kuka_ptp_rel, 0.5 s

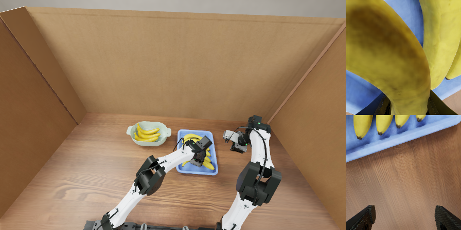R joints -19 114 108 -73 -15 -91, 412 -357 186, 26 17 -95, 92 -33 20, 58. L joints -49 141 123 -50 3 -113, 368 -182 65, 21 -32 -92, 86 -39 33, 32. Camera -49 -19 901, 69 3 -72, 6 -100 2

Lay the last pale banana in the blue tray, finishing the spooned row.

R: GRIP(57.5)
L: PTP_REL {A1 0.07, A2 0.05, A3 -0.09, A4 0.12, A5 0.27, A6 0.23}
L: GRIP(0.0)
